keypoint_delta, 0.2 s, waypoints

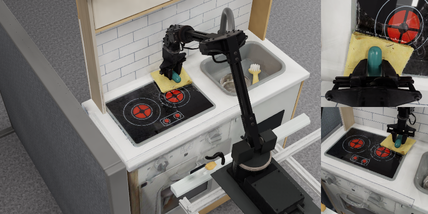R 34 1018 1086, -1 100 1, -76 0 -65, 22. Camera 1108, 0 73 68, 100 0 0

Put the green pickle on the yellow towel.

R499501499518498515488500488
